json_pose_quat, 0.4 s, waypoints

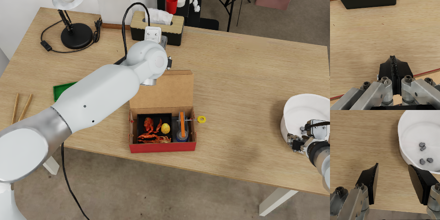R 583 -381 232, 61 2 -79, 3 -100 0, 43. L 783 67 249, 58 0 -82, -1 -100 -1, 0. Camera 170 -43 1049, 48 7 -88, 15 -99 0
{"right": {"position": [0.583, -0.381, 0.232], "rotation": [0.005, -0.946, -0.014, -0.325], "gripper": 0.043}, "left": {"position": [0.783, 0.067, 0.249], "rotation": [0.004, -0.953, 0.004, -0.303], "gripper": 0.000}}

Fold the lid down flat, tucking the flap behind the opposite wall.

{"right": {"rotation": [0.006, -0.947, -0.017, -0.320], "gripper": 0.044}, "left": {"position": [0.786, 0.065, 0.242], "rotation": [0.000, -0.954, -0.008, -0.299]}}
